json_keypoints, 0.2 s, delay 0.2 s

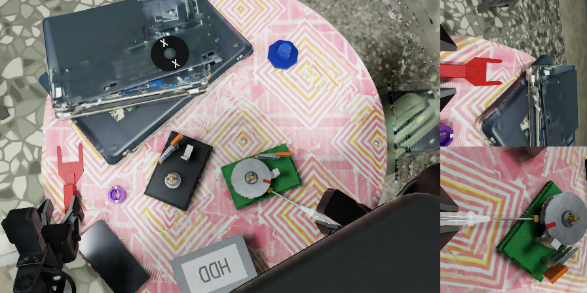R 95 -164 42, 35 24 -90, 57 -82 1, 16. L 348 289 61, 72 -25 -65, -32 -95 0, 43. Camera 153 42 910, 19 -9 -98, -44 -90 0
{"right": {"points": [53.0, -192.7, 150.6, 85.2, -149.3, 42.0, 105.8, -179.3, 42.2]}, "left": {"points": [262.3, 318.7, 139.3, 337.9, 259.2, 60.9, 358.3, 319.1, 60.7]}}

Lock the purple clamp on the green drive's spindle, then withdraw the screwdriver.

{"right": {"points": [52.9, -192.3, 150.4, 86.1, -150.9, 41.6, 104.2, -177.1, 41.8]}, "left": {"points": [270.8, 304.6, 148.8, 327.3, 237.0, 61.2, 359.8, 292.5, 63.0]}}
